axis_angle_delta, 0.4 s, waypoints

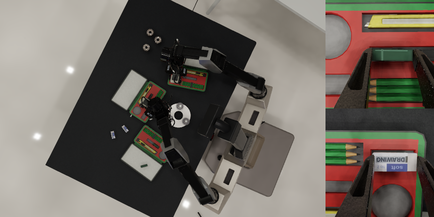R 420 -175 39, -13 51 -85, 97 25 0, 42. L 503 16 36, 66 -10 -75, -15 -99 0, 37. Camera 377 77 1464, 2 -5 -100, -90 -43 0

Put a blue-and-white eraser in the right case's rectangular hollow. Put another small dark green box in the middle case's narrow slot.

right position: 0.0 -0.1 -0.9; rotation: -0.23 0.76 -0.60 0.4; gripper: 0.0
left position: 0.0 0.0 -0.9; rotation: 0.01 0.13 -0.99 0.3; gripper: 0.0
